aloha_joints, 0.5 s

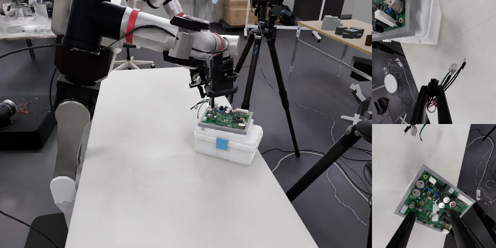R joints -90 -36 77 -74 102 -67 55, 433 -35 215, 10 10 -99, 99 9 11, 65. L joints -94 57 -119 -81 -30 -15 34, 415 181 148, 19 -43 -88, -84 39 -37, 15. Camera 124 -1061 749, 14 85 -51, 99 -16 0
[-1.634, 1.003, -2.083, -1.421, -0.532, -0.266, 0.601, 0.17, -1.577, -0.633, 1.351, -1.288, 1.782, -1.173, 0.962, 0.75]

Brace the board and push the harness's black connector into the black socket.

[-1.674, 0.984, -2.082, -1.500, -1.166, -0.360, -0.063, 0.00, -1.627, -0.576, 1.382, -1.222, 1.790, -1.209, 0.804, 0.75]
